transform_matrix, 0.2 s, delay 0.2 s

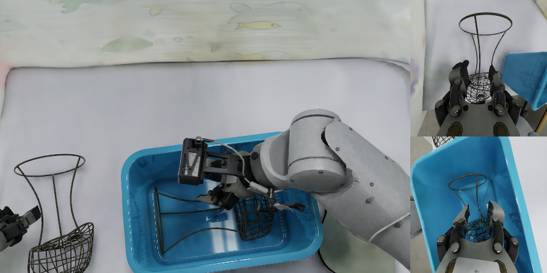R 384 28 162, -6 66 -75, 97 -13 -19, 41. L 342 359 130, 53 -25 -81, 23 -87 43, 41. Camera 239 29 919, 30 -1 -95, -2 -100 0
right matrix: 0.219 0.974 -0.058 0.384 0.744 -0.128 0.656 0.028 0.632 -0.186 -0.752 0.162; gripper: 0.041
left matrix: 0.814 0.234 0.531 0.342 0.415 -0.874 -0.251 0.359 0.406 0.425 -0.809 0.130; gripper: 0.041

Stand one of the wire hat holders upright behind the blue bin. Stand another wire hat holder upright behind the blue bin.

right matrix: 0.210 0.975 -0.079 0.380 0.748 -0.108 0.655 0.035 0.629 -0.196 -0.752 0.145; gripper: 0.039
left matrix: 0.815 0.234 0.531 0.342 0.415 -0.875 -0.251 0.359 0.405 0.425 -0.809 0.130; gripper: 0.040
